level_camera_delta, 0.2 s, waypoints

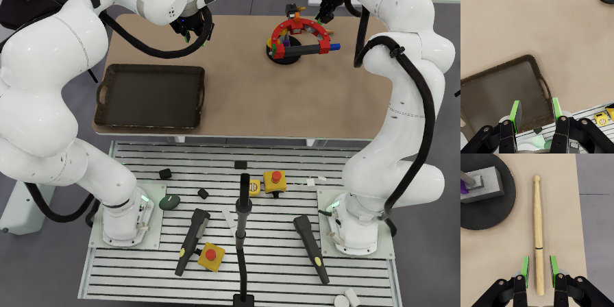R 355 1011 1049, -31 95 3, 10 0 99, 34. L -119 812 761, 5 99 16, 96 0 -30, 49. Camera 1073, -1 91 41, 100 1 0

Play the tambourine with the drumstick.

R499503501500500500501 L500500500500500500501
